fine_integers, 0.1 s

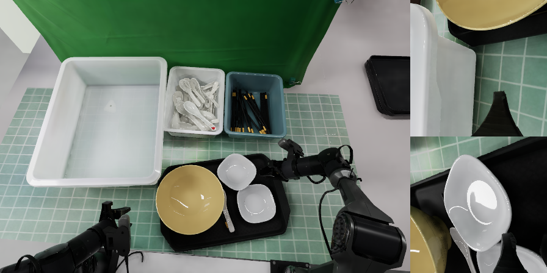R 311 -229 73, 3 61 -79, -7 -79 -61, 29. L 134 205 117, 52 -31 -80, -85 -10 -51, 37. Camera 63 -19 845, 44 1 -90, 6 -100 2
31122,-22862,7250,-24787,984,-79,2852,13382,20476,11712,-20299,19948,-9206,3714

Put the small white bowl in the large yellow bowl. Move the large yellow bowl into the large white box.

31352,-22664,7430,-24444,900,75,2783,13193,17963,12350,-17876,21820,-8722,3569
